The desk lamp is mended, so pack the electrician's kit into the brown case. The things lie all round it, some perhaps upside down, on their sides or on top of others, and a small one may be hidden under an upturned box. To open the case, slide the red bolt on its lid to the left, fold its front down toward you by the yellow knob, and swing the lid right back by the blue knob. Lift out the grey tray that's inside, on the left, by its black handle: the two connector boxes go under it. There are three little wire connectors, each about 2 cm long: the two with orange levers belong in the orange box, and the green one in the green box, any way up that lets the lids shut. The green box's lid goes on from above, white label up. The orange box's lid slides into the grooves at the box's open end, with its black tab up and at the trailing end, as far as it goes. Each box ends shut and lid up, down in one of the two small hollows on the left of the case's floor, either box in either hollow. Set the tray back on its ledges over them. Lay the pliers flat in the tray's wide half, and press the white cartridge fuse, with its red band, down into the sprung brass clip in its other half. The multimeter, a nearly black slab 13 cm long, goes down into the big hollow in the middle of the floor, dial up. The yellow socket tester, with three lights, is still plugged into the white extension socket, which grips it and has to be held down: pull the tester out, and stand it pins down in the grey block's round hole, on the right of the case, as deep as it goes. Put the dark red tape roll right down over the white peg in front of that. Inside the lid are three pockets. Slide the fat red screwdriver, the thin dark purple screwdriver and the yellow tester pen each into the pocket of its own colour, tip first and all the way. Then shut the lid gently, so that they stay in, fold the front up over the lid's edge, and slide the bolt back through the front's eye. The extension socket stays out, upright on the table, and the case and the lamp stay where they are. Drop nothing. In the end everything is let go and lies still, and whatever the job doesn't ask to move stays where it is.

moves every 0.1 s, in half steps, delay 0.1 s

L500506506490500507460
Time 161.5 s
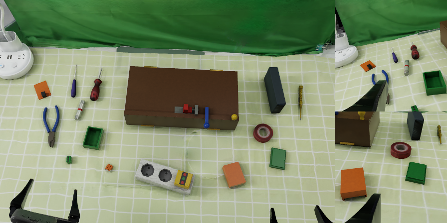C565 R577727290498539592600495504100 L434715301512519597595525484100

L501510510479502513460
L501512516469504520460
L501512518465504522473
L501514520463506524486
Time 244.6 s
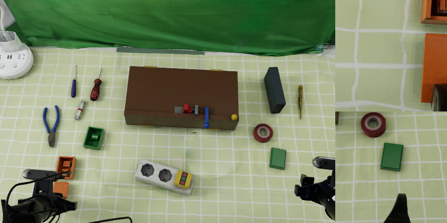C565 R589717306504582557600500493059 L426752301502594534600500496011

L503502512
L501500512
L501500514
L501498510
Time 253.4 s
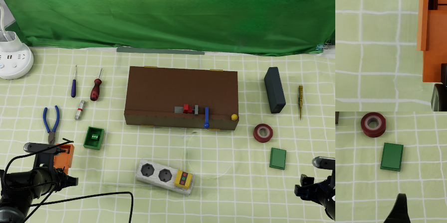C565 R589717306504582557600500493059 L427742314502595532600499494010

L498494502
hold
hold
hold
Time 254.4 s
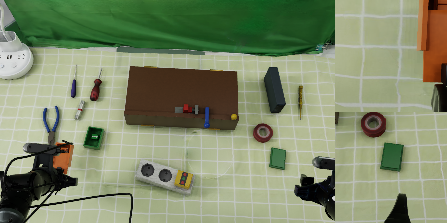C565 R589717306504582557600500493059 L427744314502594533600500494010

L500548492
L500536494
L500530494
L500528496
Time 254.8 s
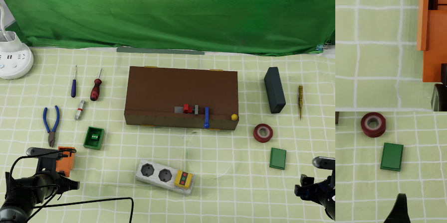C565 R589717306504582557600500493059 L427749313502594533600500494010

L502530496
L502530494
L502524494
L502518494
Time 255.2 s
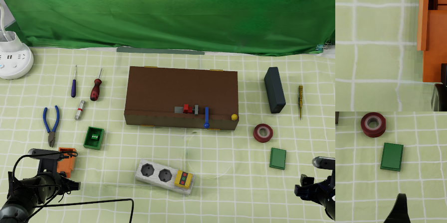C565 R589717306504582557600500493059 L427752313502594534600500494010

L502514494
L502512494
L502512492
L502512492498498500514
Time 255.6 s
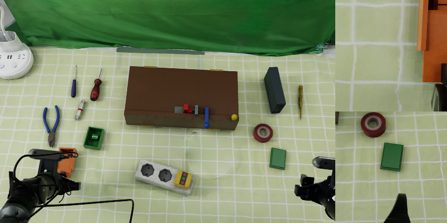C565 R589717306504582557600500493059 L427753313502594534600500494010

L502510494498498500510
L500506496498500500505
L500506496
L500504494
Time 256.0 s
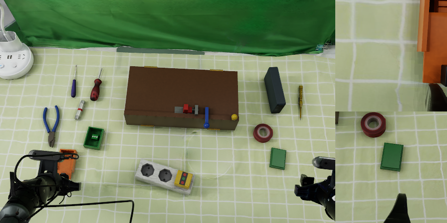C565 R589717306504582557600500493059 L427754313502594534600499495020

L500502496
L500504492
L499504486
L499504484
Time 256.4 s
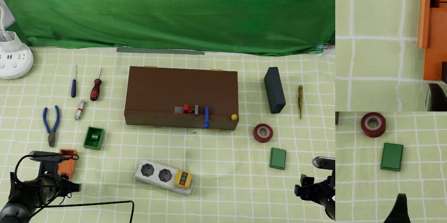C565 R589717306504582557600500493059 L427754312502595532600499495020

L499500490
L500496498
L500494502
L498494504
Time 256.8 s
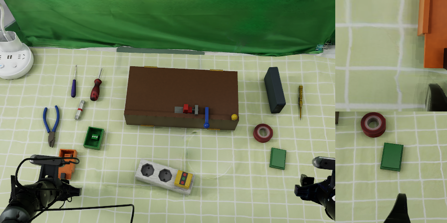C565 R589717306504582557600500493059 L427755310502595531600499494020

L498494504
L498494504
L500496504
hold
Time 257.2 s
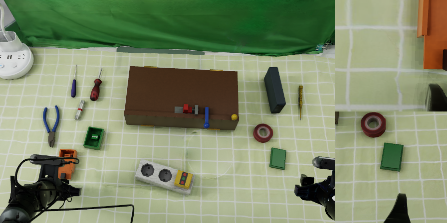C565 R589717306504582557600500493059 L427755310502595532600500493020

hold
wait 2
L500498500500498500494
L500498500500498500494
L500500500500498500490
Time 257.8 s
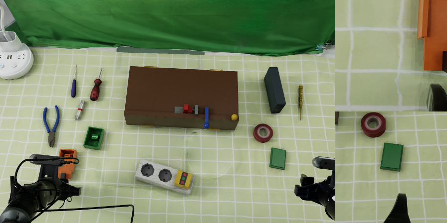C565 R589717306504582557600500493059 L427755311502594533600500494017

L500500500500500500491
L500500500500502500494
hold
hold
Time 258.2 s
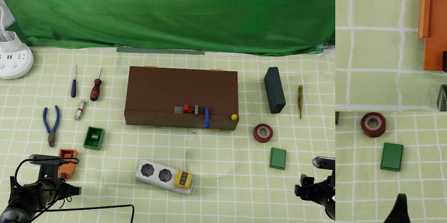C565 R589717306504582557600500493059 L427755311502594533600500495001

hold
hold
L498502506
L495504514
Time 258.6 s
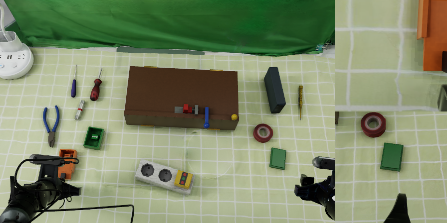C565 R589717306504582557600500493059 L427755311502594533600500494000

L495502522
L498500528
L500498532
L500498532
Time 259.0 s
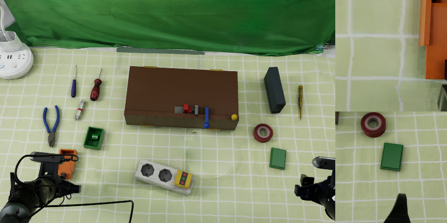C565 R589717306504582557600500493059 L426755313503595532600499494000

L500498532
L500498530
L501498526
L501498524
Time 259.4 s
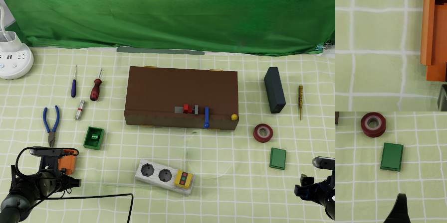C565 R589717306504582557600500493059 L426755317503595532600499494000

L501498524
L501498524
L503498518
L503498514
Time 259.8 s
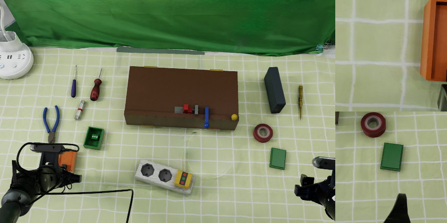C565 R589717306504582557600500493059 L426755319503595532600499495000

L503498510
L500498508
L500498508
L500498508
L500500506
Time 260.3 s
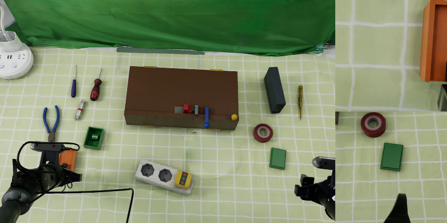C565 R589717306504582557600500493059 L426755320503594533600499495000

L500500504
hold
hold
hold
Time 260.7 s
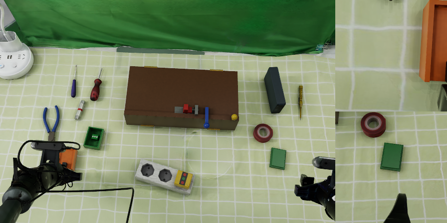C565 R589717306504582557600500493059 L426755320502594533600499494000

hold
L499494490
L499490478
L499462480
L499440480
L499432484
L500432492
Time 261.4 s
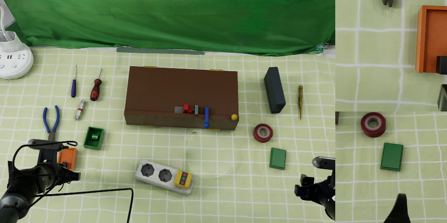C565 R589717306504582557600500493059 L427748319503594534600499494000

L498458492
L499480490
L499494490
L500496492
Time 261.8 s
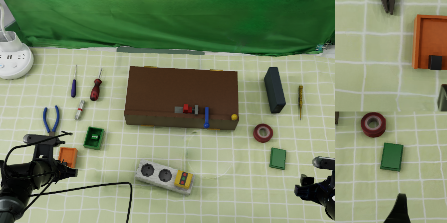C565 R589717306504582557600500493059 L427742319502594534600499494000

L500496492
L500498492
L500498494
L500500496
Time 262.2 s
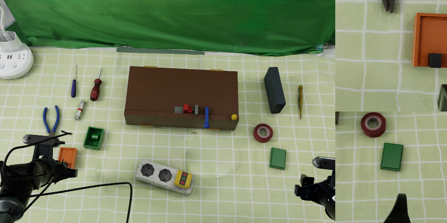C565 R589717306504582557600500493059 L427741319503594533600499494000

hold
hold
hold
R491522515492502502506 L498482498506500500500
R484542529484506503506 L496464496512500499500
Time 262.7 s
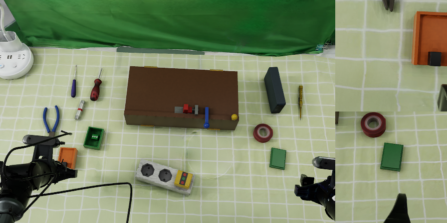C565 R589718306504582557600500493060 L427741318503594533600499494000

R480556543480510503500 L496450496516500499500
R481560551480512501500 L496444496518500499500
R481562553480512503500 L496440498520500497500
R488540539488510501500 L498456500514500497500
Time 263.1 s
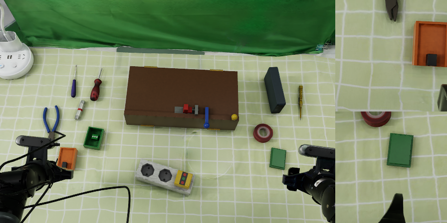C565 R585728312504590544599501489064 L426733318502591542600501494000

R488536535488508501500 L500460500512500497500
R486536535488508501500 L500462500512500497500
R486538535486508503500 L500460500512500497500
R488534531488508503500 L500464500512502497500
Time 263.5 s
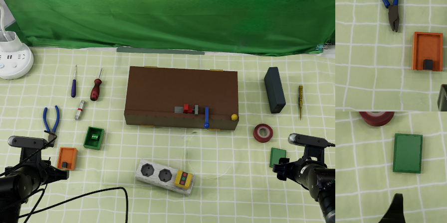C565 R583736318505593536599501485064 L425726317502588548600500495000

R491524523492506500500 L502474500510502497500
R493518518494504500500 L502478502508502498500
R495516516 L502480502506500498500
R495514514496502500500 L500482502506500498500
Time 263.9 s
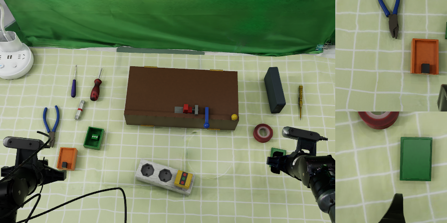C565 R581740322505595531598501482064 L425722317503585552600500494000

R495514512496502500500 L500482502506500498500
R497512512496502500500 L502484504506500498500
R497512510494502500500 L502482504506500498500
R497510510 L502484504506500498500
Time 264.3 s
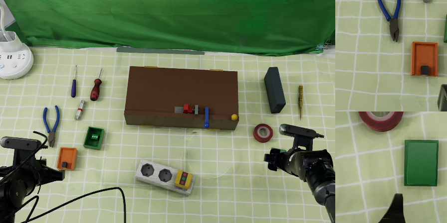C565 R581743324505596528598501481064 L424719317503584554600500494000

R498506506 L502488504
L502492504
L502494504
L502496504
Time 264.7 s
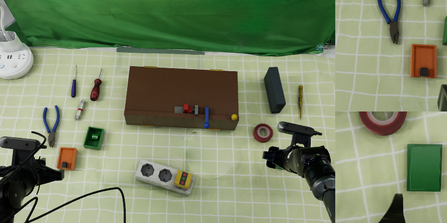C565 R580744325505596527598501480064 L424718317503583556600500494000

R500502496 L502496502
R500502496
hold
hold
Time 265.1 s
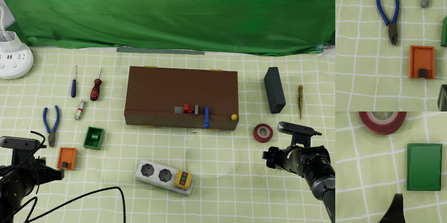C565 R580744325505596527598500480064 L425718317504583556600499494000

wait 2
R500518502
R500534504
R500546506500502500500
R500548508
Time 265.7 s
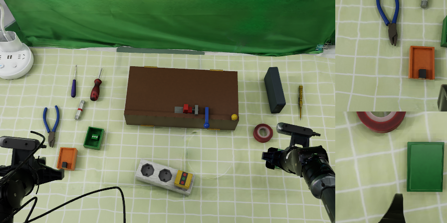C565 R580747325505597525598500480064 L425718317504583556600499494000

R500536508
R500530506
R500526506
R498524506
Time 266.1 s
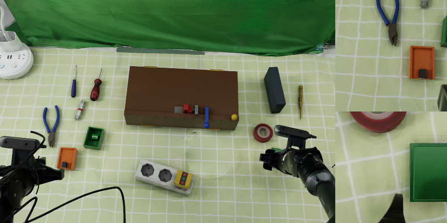C565 R581753326506597525598500479064 L425718317504583556600499494000

R498516504
R500514502
R500516502
R500518502
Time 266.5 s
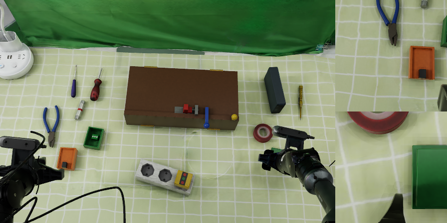C565 R580756327506597525598500479064 L425718317504583556600499494000

R500520504
R500514502
R500508502
hold
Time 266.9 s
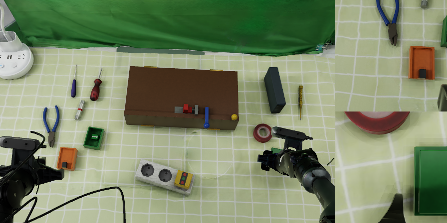C565 R580758327506597525598500479064 L425718317504583556600499494000

hold
hold
R500502500502500500494
R500502500502500500494
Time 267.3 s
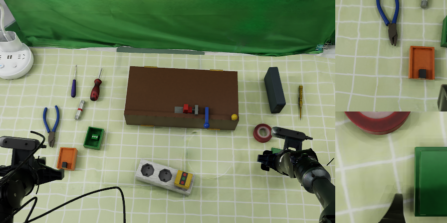C565 R580758327506597526598500479063 L425718317504583556600499494000

R500500498502500500488
R500500500502500500488
R500498500500500500488
R500498500500500500488
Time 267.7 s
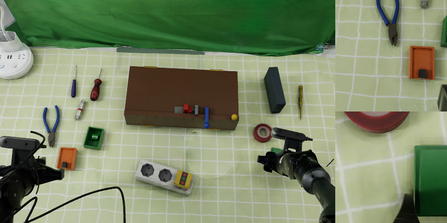C565 R581759327506596526598500479047 L425718317504583556600499494000

R500498500500500500488
R500498500500500500488
R500498500500500500494
R500498500500500500494
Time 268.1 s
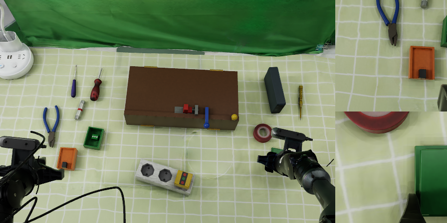C565 R581759327506596526598500479042 L425718317504583556600499494000

R500498500500500500494
R500498500500500500504
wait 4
R500474500 L518492497503496488540
R500448500 L536484494505490476540
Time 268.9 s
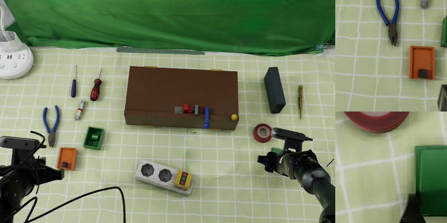C565 R581758327506596526598500479042 L425717317504582556600499494007

R486430497498504508500 L552478491506486464540
R471422492497508516500 L559478489504484456530
R473446491497508516500 L546484491502488468517
R461454486493510522500 L547484489500490466505
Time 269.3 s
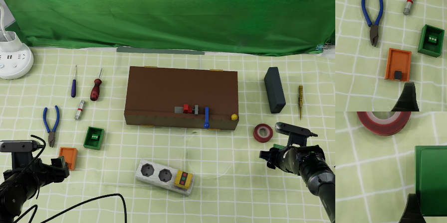C565 R578746326501597525597505475042 L432713316515578561598479503062

R447452481490512531500 L551482487500488464500
R453460485491510527500 L543486490498492468500
R447456483492512529500 L547486489496492466500
R443452481490514533500 L553484487494492462500
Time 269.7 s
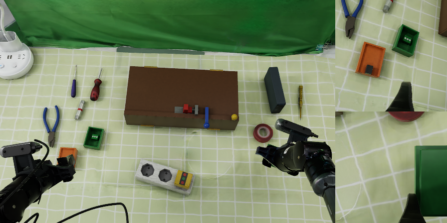C565 R571741323491597520594515469042 L438710315523575562593465508062

R453460487491512527500 L543486490494492468500
R449456485492514529500 L547482489494494466500
R445450481490516533500 L551478489492494462500
R453458485491514527500 L543482490492496468500
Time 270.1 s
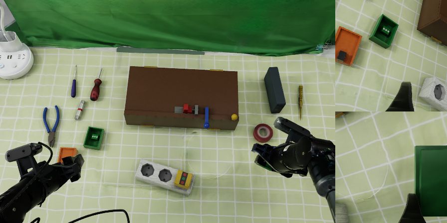C565 R564734320478596517588527462042 L445708314533571562585449513062

R449454485492514531500 L547480489490496466500
R443450483490516533500 L551478487488496463500
R453456487494514528500 L543482490488496471500
R449452485492516531500 L545482487486498469500
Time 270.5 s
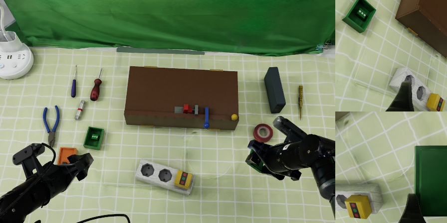C565 R555727318464592514580539453042 L452704312544567560573435519062

R443448481490516533500 L551480487484498465500
R453456487491514527500 L543484490486498471500
R449452485492514531500 L545482487482500469500
R443446481490516535500 L549478487480500465500
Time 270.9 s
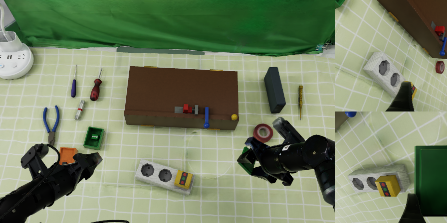C565 R548720315451586514568547444042 L459701311554562557561425525062

R451456485492512529500 L541482488482500473500
R447452483490514531500 L545484489478500471500
R441448481488516533500 L549484489474502469500
R451456483490512529500 L542490492479502475500
